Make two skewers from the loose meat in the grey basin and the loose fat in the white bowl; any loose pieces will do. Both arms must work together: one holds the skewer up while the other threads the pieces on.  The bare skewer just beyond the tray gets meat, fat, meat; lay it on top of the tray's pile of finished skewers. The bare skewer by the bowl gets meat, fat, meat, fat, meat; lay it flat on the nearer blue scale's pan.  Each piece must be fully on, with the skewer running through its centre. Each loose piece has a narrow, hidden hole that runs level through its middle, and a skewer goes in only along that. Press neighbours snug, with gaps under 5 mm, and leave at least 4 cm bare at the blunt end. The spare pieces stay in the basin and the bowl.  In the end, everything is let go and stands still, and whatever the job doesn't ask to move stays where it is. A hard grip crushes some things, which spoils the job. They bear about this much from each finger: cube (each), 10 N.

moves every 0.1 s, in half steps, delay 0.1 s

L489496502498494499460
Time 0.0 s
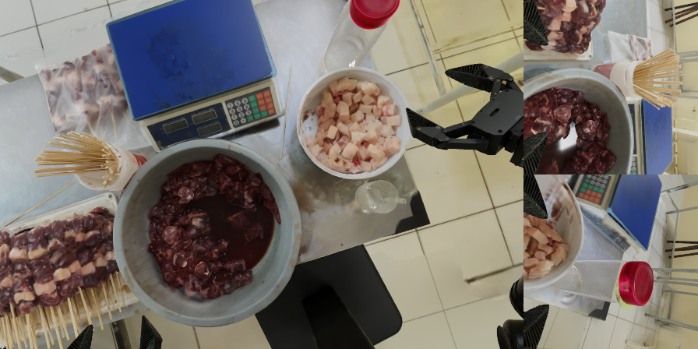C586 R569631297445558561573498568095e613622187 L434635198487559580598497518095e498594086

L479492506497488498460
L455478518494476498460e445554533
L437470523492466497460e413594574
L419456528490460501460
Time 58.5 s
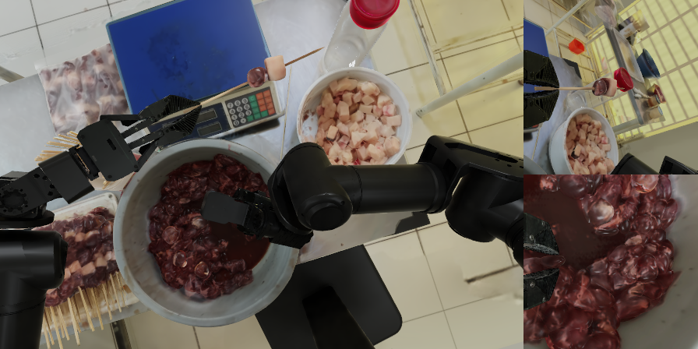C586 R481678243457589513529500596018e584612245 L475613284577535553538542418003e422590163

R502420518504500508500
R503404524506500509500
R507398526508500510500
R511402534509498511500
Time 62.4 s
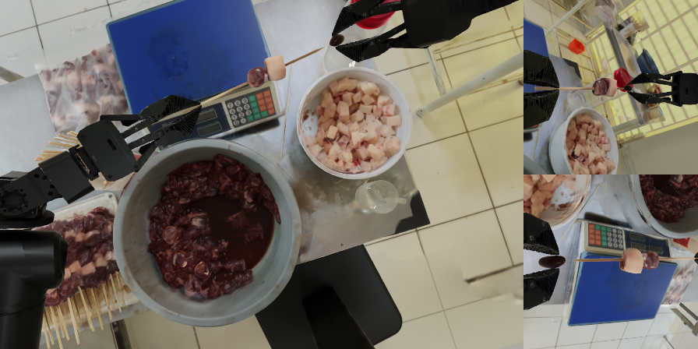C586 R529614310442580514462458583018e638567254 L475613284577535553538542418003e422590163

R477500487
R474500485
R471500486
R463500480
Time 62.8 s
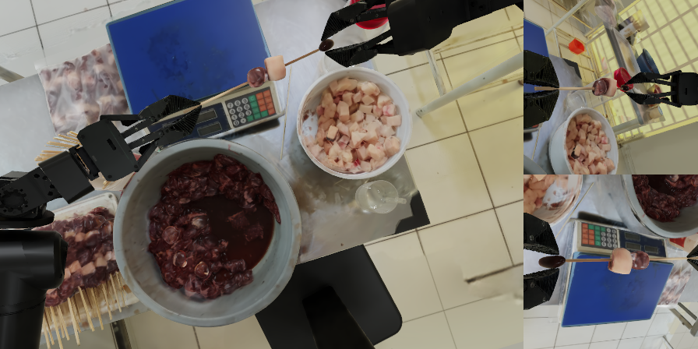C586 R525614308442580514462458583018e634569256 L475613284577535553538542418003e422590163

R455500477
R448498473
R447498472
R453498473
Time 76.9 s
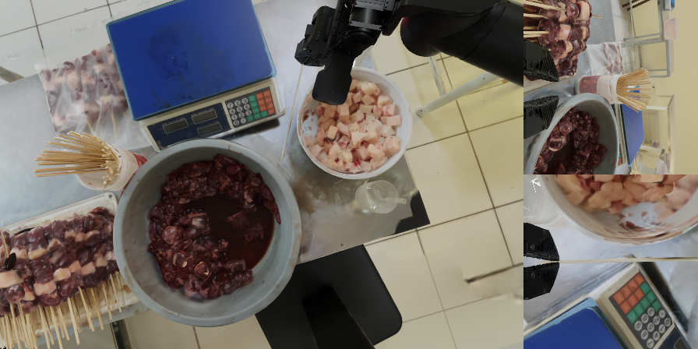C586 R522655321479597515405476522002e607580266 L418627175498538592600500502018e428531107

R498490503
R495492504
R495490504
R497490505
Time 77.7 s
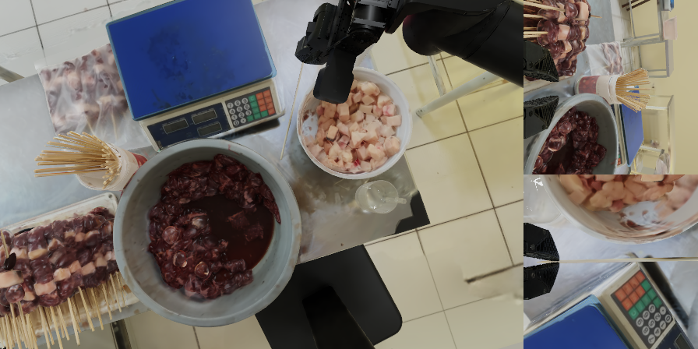C586 R522653322479596516406476522002e608581266 L418626175498538592600500502018e428530107

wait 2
R497488498502504504500 L509500516499504497500
R492474494504508508500 L517498528499508494500
R487454487508516517500 L535494556498514492500
R484438480512524525500 L549494578496518488500
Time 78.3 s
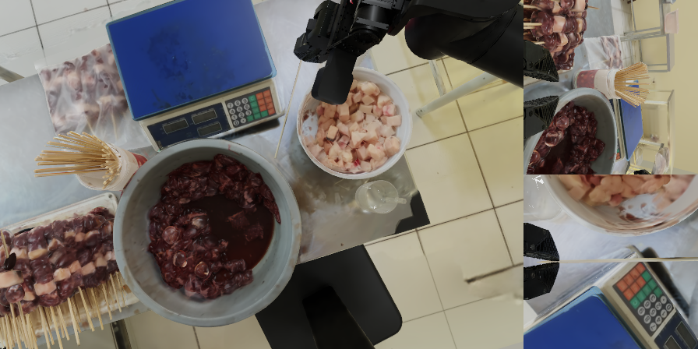C586 R521649321475595519408470527002e611581265 L420626179503539592600497497018e427529108

R483430475514524526500 L561488600497522486500
R481428471514524526500 L567486609498524484500
R480426472513526528500 L571484614498524484500
R478428471513524528500 L572484612498526484500
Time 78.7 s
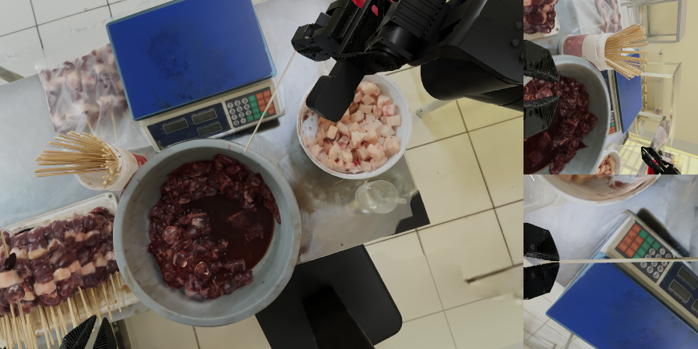C586 R517633318462586536423450539002e619582261 L432625199521541589598487483018e426526113

R478430471513524528500 L574482614499526483500
R477432470511522527500e493534486 L571482614499526483500
R479450474508514520500e486532488 L572480615499526483500
R483472479503510514500 L570478616499526483500e467574528
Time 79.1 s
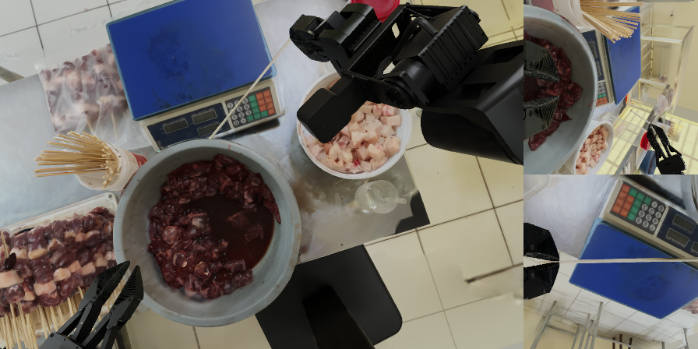C586 R513617314455573551442432546002e621586258 L447624221542540581590474466018e422533117

R493490488501506506500 L560472616496526481500e467600531
R494500491 L552472614489524476500
R499506494 L536464608491518475500
R499506497 L517460579494510479500
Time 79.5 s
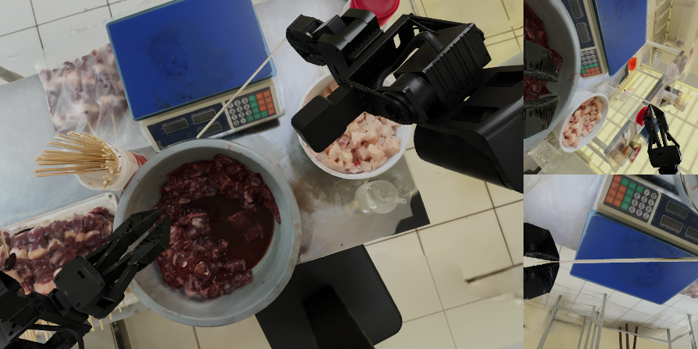C586 R512614313454570554447429547002e619589257 L460622242562538568577456454018e416555123

R499504497 L515454582492510476500
R499504497 L513468559492510483500
R498504499 L516456573494510479500
L520464578484514473500
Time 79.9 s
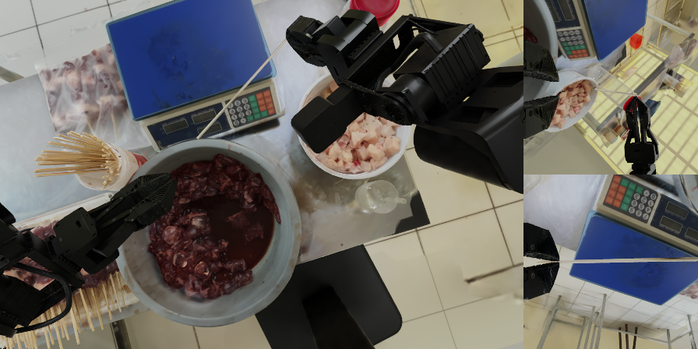C586 R511615312454570554447429547002e619589257 L464616256573533560566442452018e417578137

L521466574488512478500
L511472553494506487500
L505488525497502493500
L502498508
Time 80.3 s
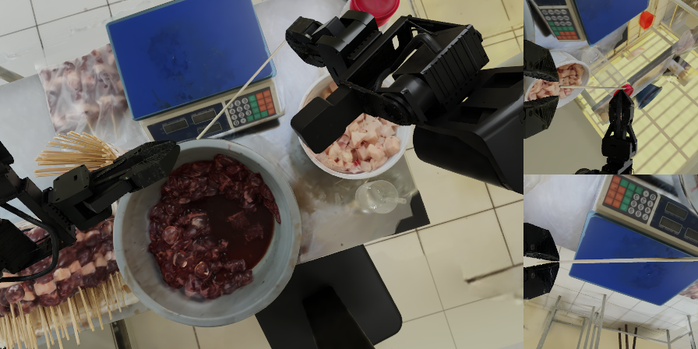C586 R511615312454570554447429547002e619589257 L467611267581527552554430453018e419585155

hold
hold
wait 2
Re508472513
Re512446525
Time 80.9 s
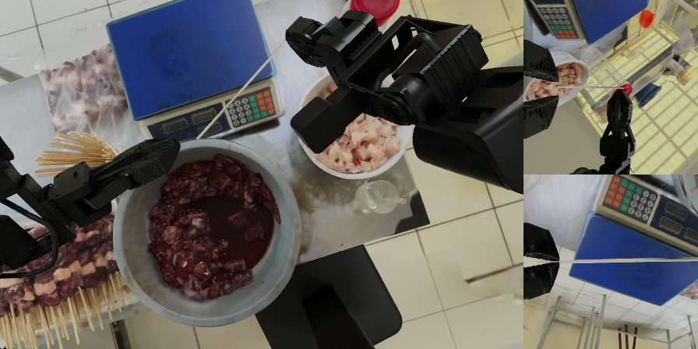C586 R511615312454571554447430547002e619588258 L467611268581527552553430453018e419586156

R505492503e513432528
R505492503e511426527
R507496504e508418527
R511498509e507412526
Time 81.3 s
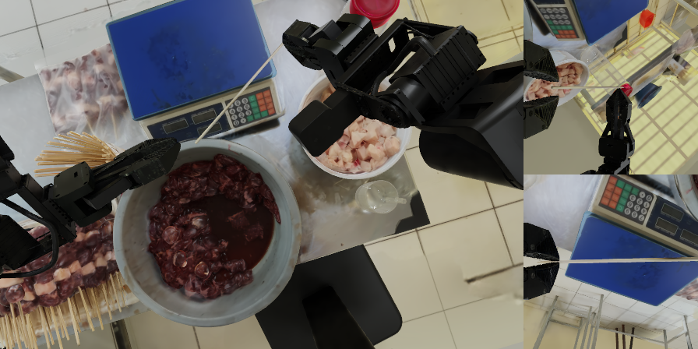C586 R510615311453571553446429546002e620578262 L467611268581527552553430453018e419586156

R515498510e506406523
R518500509e503402521
R518502509e499398519
R519504510e496390517
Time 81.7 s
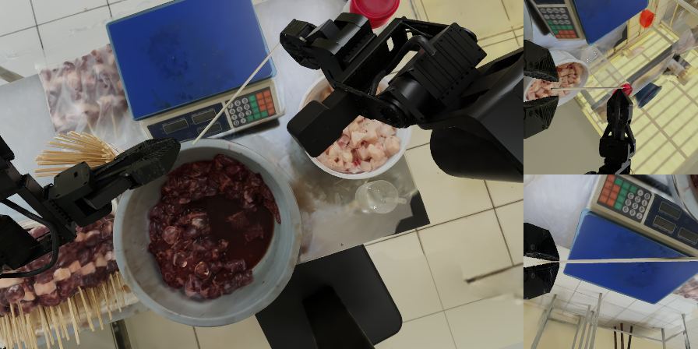C586 R509614311452570552446429545002e620566266 L467611268581527552553430453018e419586156

R524504514499506497500e494382513
R529504517499508497500e489374509
R534504520502510497500e485368504
R542504523502512497500e481360499
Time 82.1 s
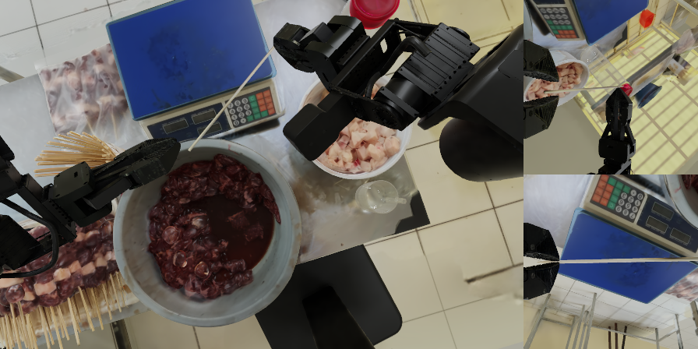C586 R506614309450570550445429545002e617555269 L467611268581527552553430453018e419586156

R548504529502514497500e477356495
R554502534503516495500e474350488
R560500540505518496500e469348482
R567496544506518494500e466346475
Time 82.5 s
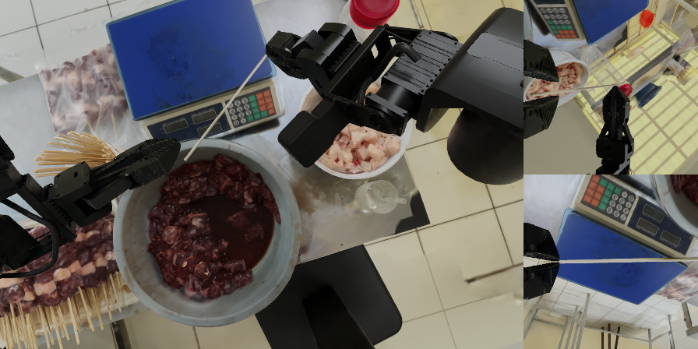C586 R503615306448571547444430544002e613543270 L467611268581527552553430453018e419586156

R572494550506520494500e463348468
R577490558508524496500e470366466
R581486563509526497500
R583482567509526497500
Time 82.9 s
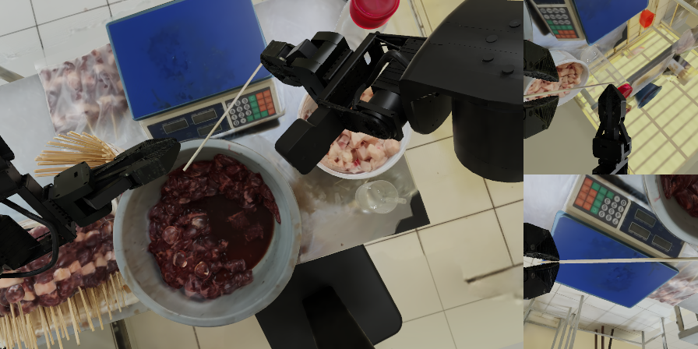C586 R501616304447571546443430543002e607529269 L467611268581527552553430453018e419586156

R578494556505524496500e504442476
R577500551505524496500e501446477
R578490559508524496500
R579492557507524497500
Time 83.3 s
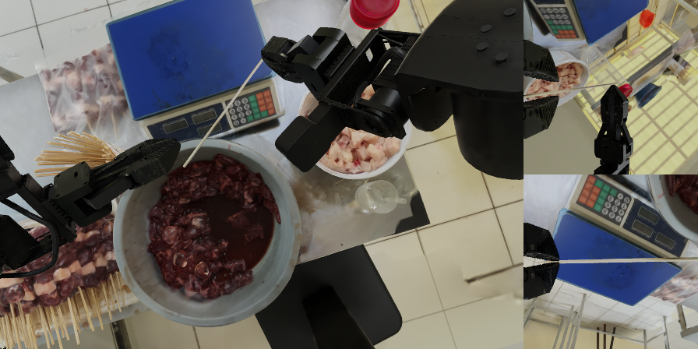C586 R502616305447571546443430543002e605524268 L467611268581527552553430453018e419586156

R579494557507526497500
R557496538504518498500
R541500522501512498500
R526502515501508498500
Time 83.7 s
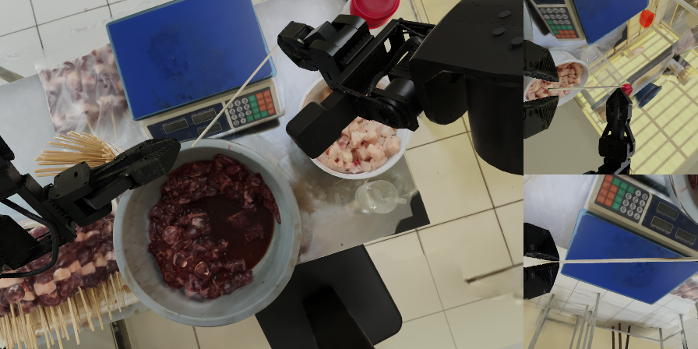C586 R509615311452570552446429546002e606522266 L467611268581527552553430453018e419586156

R516502508
R509502504
R506500502
hold
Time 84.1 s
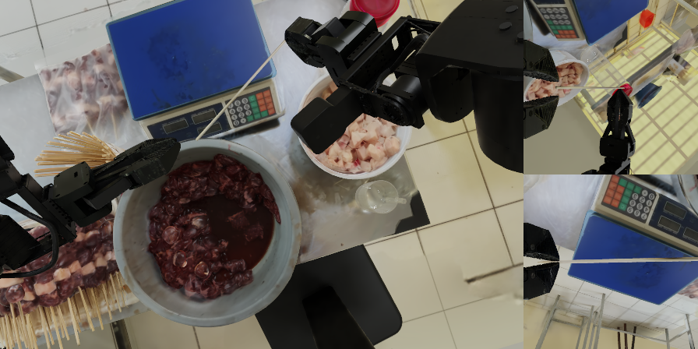C586 R511615312453570554447429547002e607521266 L467611268581527552553430453018e419586156

hold
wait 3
L507504504498502496500
L514506512494502494500
L524510518494500491500
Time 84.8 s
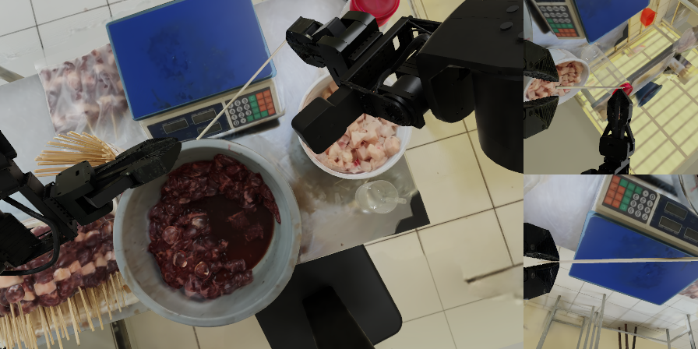C586 R511615312454570554447429547002e607521266 L468611268582526551552428454018e420586158

L529510524493500488500
L534514525494502491500
L535510523
L528506519
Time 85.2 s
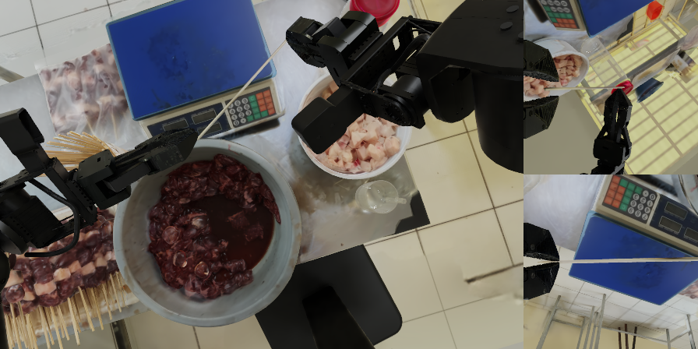C586 R511615312454570554447429547002e607521266 L474614273584523549547423456018e422589164

L524506514
L515504510
L508502506
L502500504500498500481
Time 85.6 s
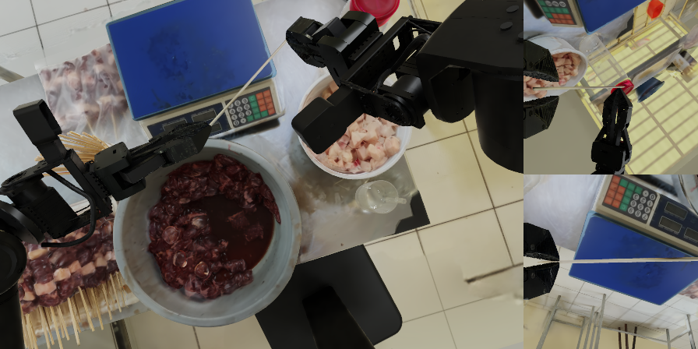C586 R511615312454570554447429547002e607521266 L479615275584523549547423456018e424591166

L500500500500498500481
L501500498500500500489
hold
hold
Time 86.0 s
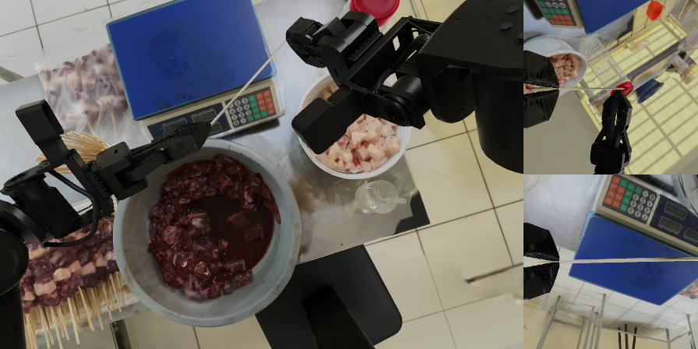C586 R511615312454570554447429547002e607521266 L479615276584524549547423457002e424591166

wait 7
R500500500500500500528
R500500500500500500528
R500500500500500500521
R500500500500500500509 L496502502
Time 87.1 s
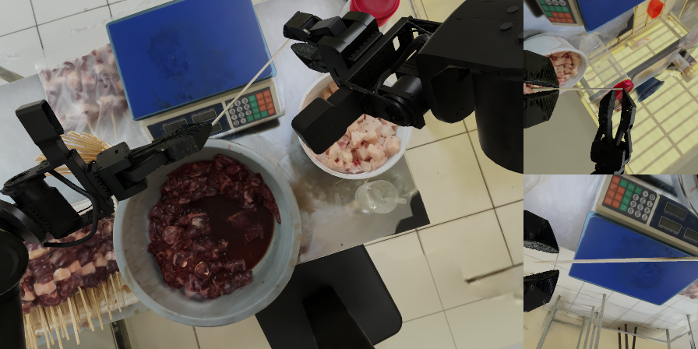C586 R511615312454570554447429547025e607521266 L479615275584523549546423456003e424591166

L496502502
L496502502
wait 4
R501498498
R503494495
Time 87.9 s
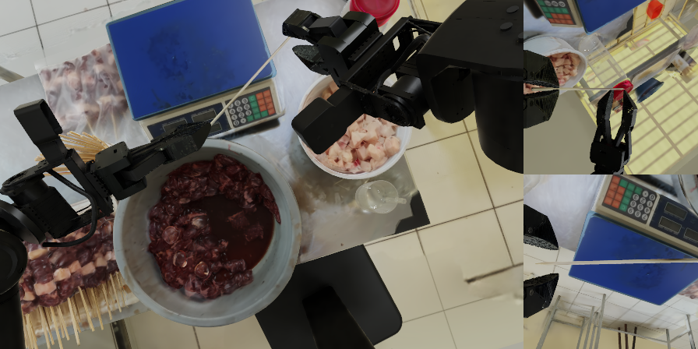C586 R512615312454570554447429547030e607521265 L479615276584523549547423456003e424591166

R512482482
R520472473
R520478451494496506518 L500500500503502502498
R521490435490492508518 L499500502508502506498
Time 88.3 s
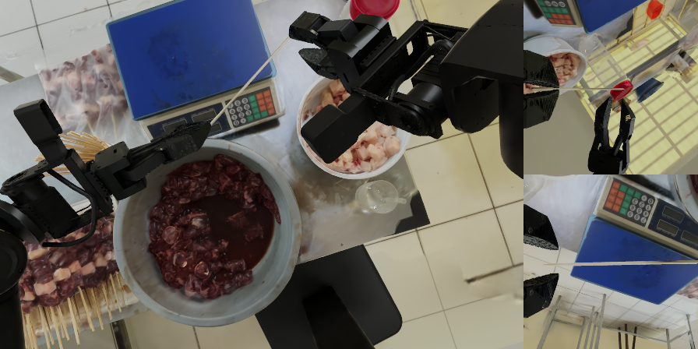C586 R514611308453570553447429547032e611520264 L478615276584524549547424456003e424591166

R513518415486490514514 L501498503517506511498
R502536403482488519505 L501498503522508517498
R485552396477490521500 L501498506527510520498
R465556400475494519500 L499496504531512523498
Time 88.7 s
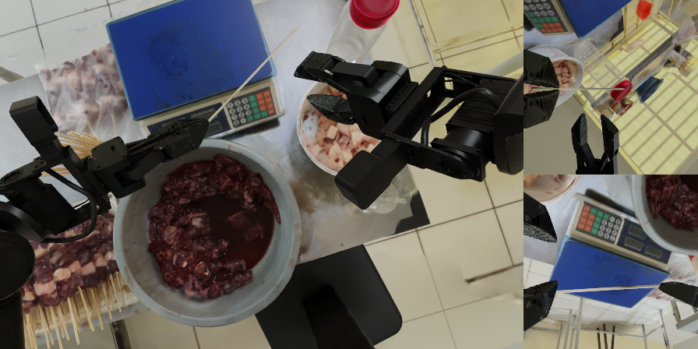C586 R515615290441569542452428551048e621524261 L478615277583525550553435445003e423590165

R442554404476496518500 L499498504531512523498
R424552404476496518500 L499496504531512523498
R413552404476496518500 L501498503529512522498
R413552406476498518500 L501498503531512523498e504510493
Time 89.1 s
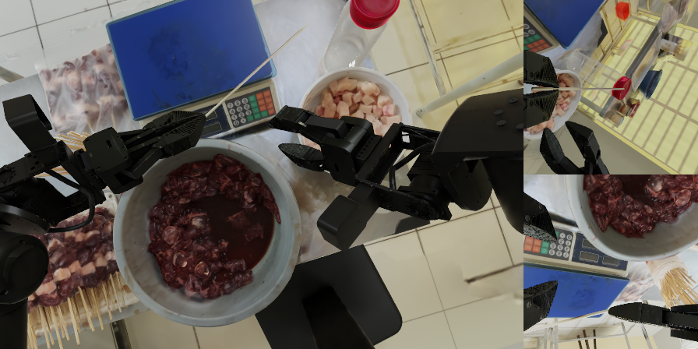C586 R502624272430565530462431561048e613533268 L476614279582528549557459429003e422590164

R414550402475500517500 L499498504531510523498e506512494
R416550399475504517500 L504496505530510520498
R417546394472508517500 L502498504531512523498
R423546389467512517500 L501500503531512523498
